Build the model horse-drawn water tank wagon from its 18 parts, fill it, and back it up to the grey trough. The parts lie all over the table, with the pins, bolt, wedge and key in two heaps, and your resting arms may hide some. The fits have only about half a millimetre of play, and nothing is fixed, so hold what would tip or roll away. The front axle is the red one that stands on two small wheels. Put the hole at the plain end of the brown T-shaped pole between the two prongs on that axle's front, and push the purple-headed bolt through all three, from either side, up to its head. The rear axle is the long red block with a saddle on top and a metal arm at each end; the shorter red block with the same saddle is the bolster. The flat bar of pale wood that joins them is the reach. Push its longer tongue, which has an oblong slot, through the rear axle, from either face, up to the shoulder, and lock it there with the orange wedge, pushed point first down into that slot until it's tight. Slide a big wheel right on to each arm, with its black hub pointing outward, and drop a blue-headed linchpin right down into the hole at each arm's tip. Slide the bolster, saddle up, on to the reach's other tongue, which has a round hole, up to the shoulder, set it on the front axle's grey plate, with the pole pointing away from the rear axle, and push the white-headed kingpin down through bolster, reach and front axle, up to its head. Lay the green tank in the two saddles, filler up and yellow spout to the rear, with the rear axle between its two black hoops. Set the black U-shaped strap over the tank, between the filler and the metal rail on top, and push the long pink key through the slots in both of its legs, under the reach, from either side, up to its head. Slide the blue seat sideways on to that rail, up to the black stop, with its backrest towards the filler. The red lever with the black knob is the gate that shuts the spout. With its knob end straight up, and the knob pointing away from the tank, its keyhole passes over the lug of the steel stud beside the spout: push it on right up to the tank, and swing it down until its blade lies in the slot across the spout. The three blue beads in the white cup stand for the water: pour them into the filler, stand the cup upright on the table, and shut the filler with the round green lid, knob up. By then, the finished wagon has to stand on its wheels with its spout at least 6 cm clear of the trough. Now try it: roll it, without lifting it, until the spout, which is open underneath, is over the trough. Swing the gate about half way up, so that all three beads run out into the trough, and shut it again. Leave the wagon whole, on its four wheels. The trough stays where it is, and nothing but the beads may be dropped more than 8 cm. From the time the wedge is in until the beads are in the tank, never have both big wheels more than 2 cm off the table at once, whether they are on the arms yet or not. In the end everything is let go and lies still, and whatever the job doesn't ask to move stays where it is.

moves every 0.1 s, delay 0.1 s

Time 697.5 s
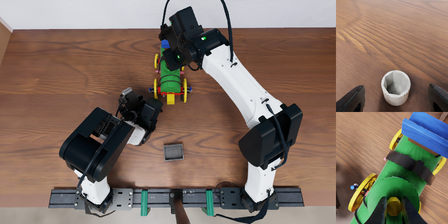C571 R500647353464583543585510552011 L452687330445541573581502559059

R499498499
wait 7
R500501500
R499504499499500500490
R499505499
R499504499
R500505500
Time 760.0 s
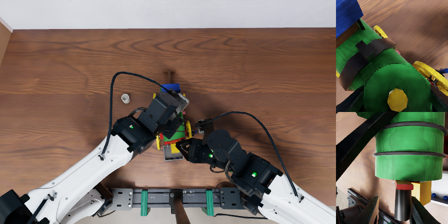C571 R507660279428559537566575507026 L499657306536579549578504437052

R504504502500501503500
R508509503500501507500
R511515502499501510500
R512524494497499509500
R509525490496497508500
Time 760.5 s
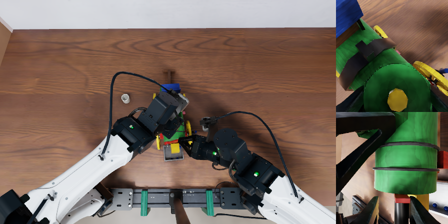C571 R509661283426552542559580507026 L499657306536579549578504437052

R506523489495496508500
R505522490495496508500
R504522490495496508500
R503522489494496506500
R502522488493496505500
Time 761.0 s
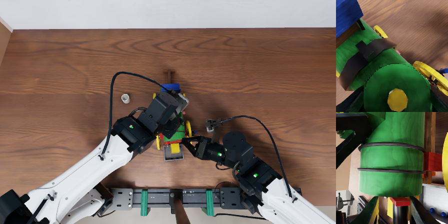C571 R511665283420543542551586509026 L499657306536579549578504437052

R502520488493497505500
R503520489493497504500
R503520489493498503500
R503518490494498503500
R503518490494498502500
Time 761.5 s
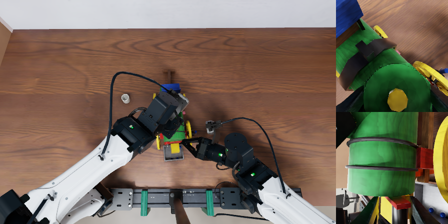C571 R511668283417539540546588508026 L499657306536579549578504437052

R504518490494498502500
R504517489495498502500
R504517489495498502500
R503516490494498501500
R503515490494498501500
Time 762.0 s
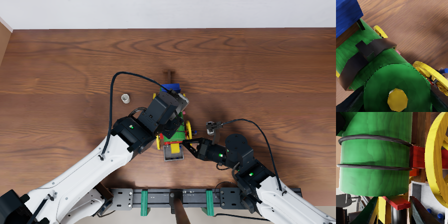C571 R512671283417539540545589508026 L499657306536579549578504437052

R503512490495499501500
R503511490495499501500
R503511490495499501500
R503510490496499501500
R502507492497499501500
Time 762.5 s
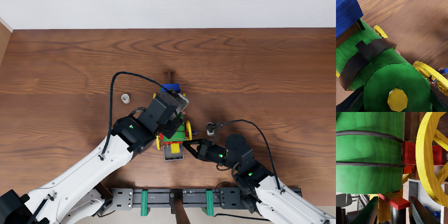C571 R512673281417540538545589505026 L499657306536579549578504437052

R501503496
R500500498
hold
hold
hold
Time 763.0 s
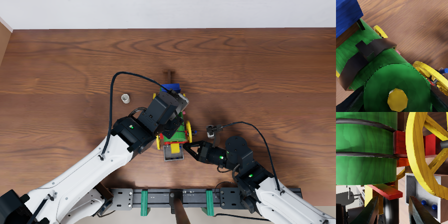C571 R512674280416539537544590504026 L499657306536579549578504437052

hold
R501500500 L500500500500499500529
R502499500 L500500500500499500529
R502499499 L500498503501499500519
R502501499 L500494506503498500500
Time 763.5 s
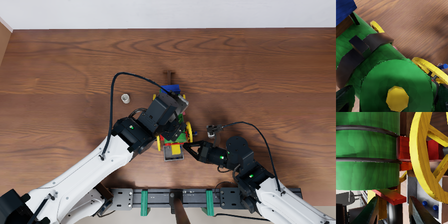C571 R513673280416538538543590505026 L499658305536581546577502436079

R503502498 L499493507504498500500
R503503498 L499493507504498500500
R503502498 L499493506504498500500
R502502498 L500493506503498500500
R503502498 L500494505503498500500
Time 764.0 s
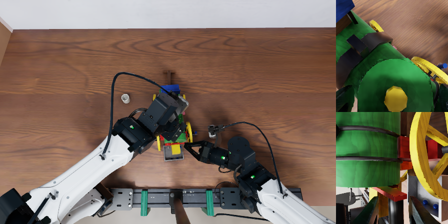C571 R513672280416538538543590504026 L499659305536581546577502436080

R503502498 L500494505503499500500
R503501498 L500494505
R502501498 L500494504
R502501498 L500490502
R502502498 L500486499
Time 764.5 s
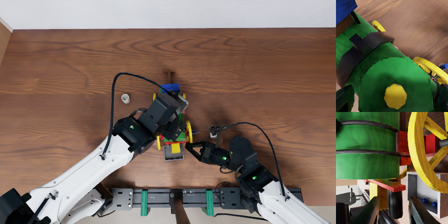C571 R514672280416538538543590504026 L498658306535580548578504437080

R503502498 L499478496
R503502498 L498472492
R503502498 L497467493501501497500
R502502498 L496468494501501496500
R502502498 L495474497500500497500
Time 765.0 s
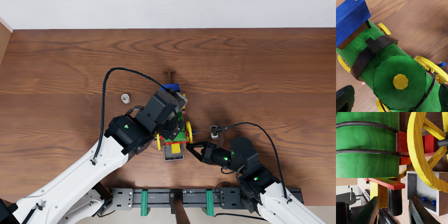C571 R515672279416538538543590504026 L496650304533581549578505438080

R503502498 L495479499
R503501498 L486480506499497498500
R503501498 L478479510499495498500
R502500498 L471478513499493498500
R502501499 L468478514499492498500
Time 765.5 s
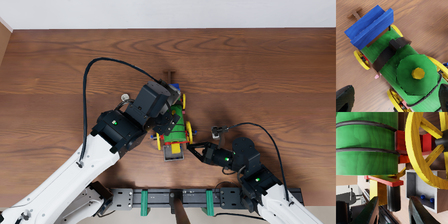C571 R516671279416538538543590503026 L488643307528581551583506445080

R501501499 L475482510498494498500
R501501499 L474485509498494497500
R502501498 L470488508498494497500
R502501499 L471490507498494497500
R501499500 L470491505498494497500
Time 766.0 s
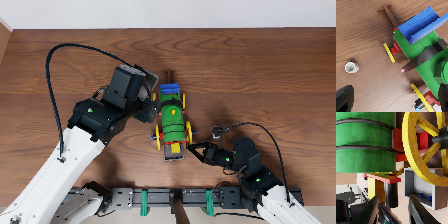C571 R517672279416539538543590503026 L475638312519583553590507457080

R501499499 L468491504498493497500
L465492504498492497500
R501498500 L465495502498492497500
R501498500 L464498500498492496500
R501498500 L464500498498492496500
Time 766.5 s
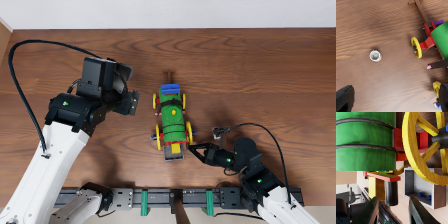C571 R517672278416539538543590503026 L458637315509584553596506473080

R502497500 L464505495498492496500
R502497500 L465511492497492496500
R502496499 L465517489496492496500
R503495499 L467524487495492496500
R505494498 L469527486496493496500
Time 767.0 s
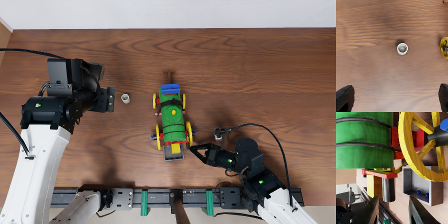C571 R518672278416540538544590503026 L440639314500585553599505491080

R505493499 L476525487497494496500
R505488500502499500500 L483522488498496496500
R507485500502498499500 L489519490498498495500
R504474510500498496500 L496515491498500495500
R500462520500497495500 L502510493499502495500
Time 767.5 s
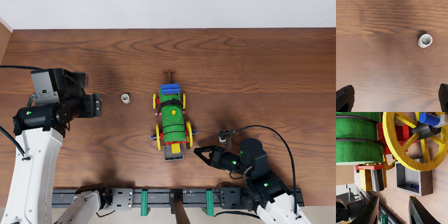C571 R522672276418544537546589497026 L428647311494586550600505503080

R497460531498497492500 L506507495500503496500
R497465536496497491500 L506506495500502496500
R497470538496497490500 L506506495499502496500
R497475542496496491500 L506506495499502496500
R498480545496496490500 L505505496499502496500
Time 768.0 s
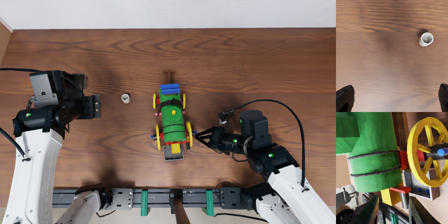C571 R522661288424559526557581485026 L429648310496586550600503502080

R499483549496496490500 L503503497
R499487535499497493500 L502502499
R501494536499497493500
R502499539496496492500
R502503548494496491500
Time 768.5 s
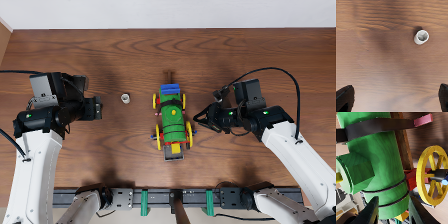C571 R521658302429569515565573478026 L430648310499587550600501501080

R502501537498496493500
R502504532499496494500
R503505529498496494500
R503509530497497494500
R504509527498497495500
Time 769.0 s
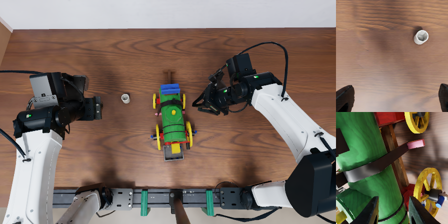C571 R522661314433574506571566475026 L430648310499587550600501501080

R503506523499497496500
R503504519500498496500
R502504516500498497500
R503505514500498497500
R503506514499498497500
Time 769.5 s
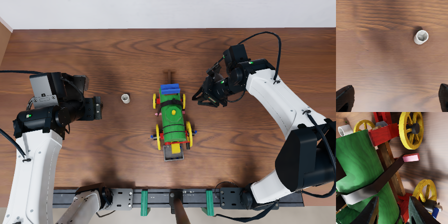C571 R522663319435576502573563474026 L430648310499587550600501501080

R503506514499498497500
R502506514499498497500
R502504512
R502503509
R502502507
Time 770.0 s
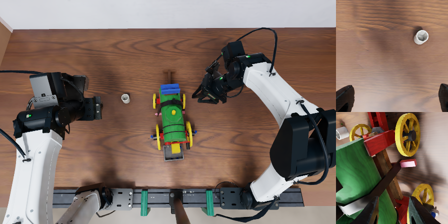C571 R522664322436577499574561474026 L430648310499587550600501501080

R502501507
R502501507
R502501507
R502502505
R501502502
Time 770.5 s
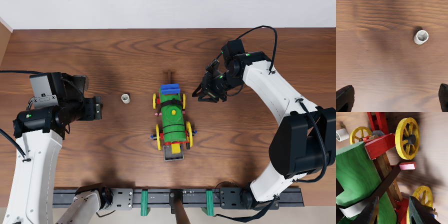C571 R523665323437578499575561474026 L430648310499587550600501501080

hold
hold
hold
hold
hold
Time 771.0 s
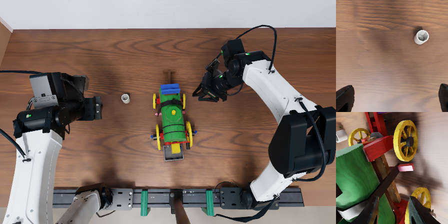C571 R523665324438578499576560475026 L430648310499587550600501501080

hold
hold
hold
hold
hold
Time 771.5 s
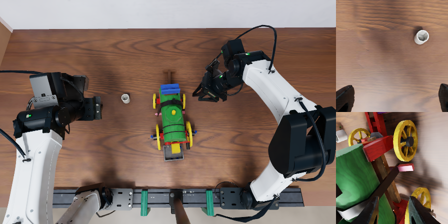C571 R523665324438578499576560475026 L430648310499587550600501501080

hold
hold
hold
hold
hold
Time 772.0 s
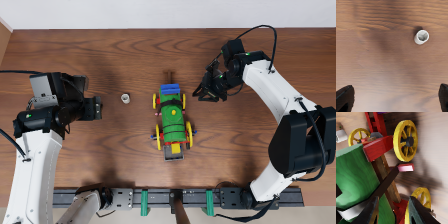C571 R523665324438578499576560475026 L430648310499587550600501501080

done
